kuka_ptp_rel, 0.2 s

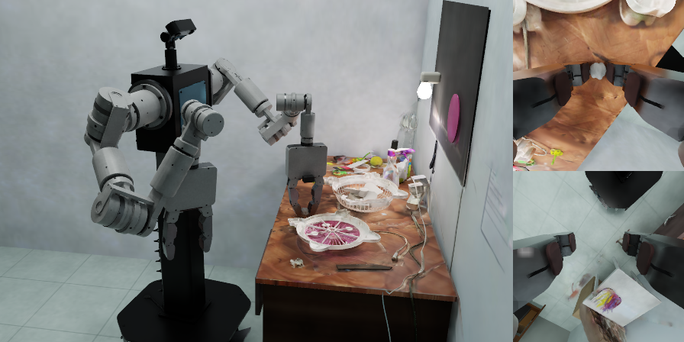R joints 154 -48 -106 -106 90 150 -85, 269 -444 93, -10 2 -99, 68 73 -5, 101. L joints -139 -100 149 -84 -41 115 -15, 492 122 12, 0 1 -100, -85 -53 -1, 45. Camera 947 -1678 862, -32 88 -34, 94 34 0

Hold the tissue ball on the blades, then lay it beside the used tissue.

L: PTP_REL {A1 -0.01, A2 -0.03, A3 -0.01, A4 0.19, A5 0.01, A6 -0.01, A7 0.06}
L: GRIP(33.8)
